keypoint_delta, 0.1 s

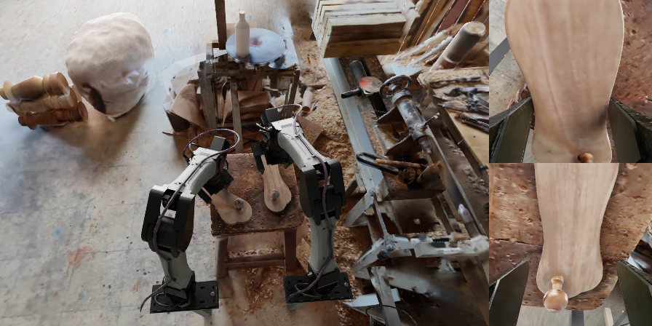R 103 872 535, -7 97 21, 96 1 27, 87. L -106 892 438, -17 97 17, 70 -1 71, 74. Camera 952, 0 84 54, 100 0 0

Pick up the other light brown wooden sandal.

R500517501499499501499500501 L499501498471501469528499527
